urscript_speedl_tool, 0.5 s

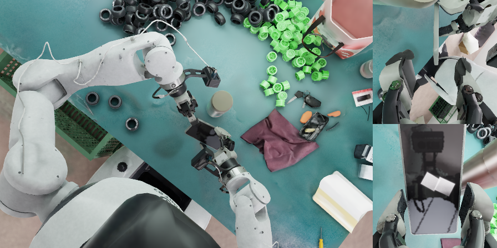R 78 1057 18, -45 46 77, 64 -44 63, 76. L 18 981 80, 37 73 -58, 23 -67 -70, 51. Camera 1212, 0 100 5, 100 0 0

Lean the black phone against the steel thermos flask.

speedl(in_tool([-0.004, -0.003, 0.000, 0.00, -0.01, 0.00]), a=5) # right
rq_move(161) # right
speedl(in_tool([0.001, 0.000, 0.057, 0.00, 0.00, 0.00]), a=5) # left
rq_move(149) # left
